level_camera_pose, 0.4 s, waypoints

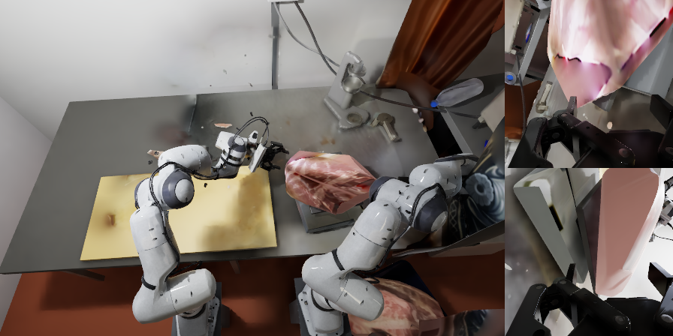R 571 1078 530, -92 35 20, -34 -94 6, 87. L 130 1092 687, 90 42 -10, -42 79 -46, 88. Camera 1253, -2 86 51, 100 3 0
R643769382408535520466406506087 L533773422590542490458579454088

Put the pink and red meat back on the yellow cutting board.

R648768382408534520467406507087 L530773421590542489458579455087
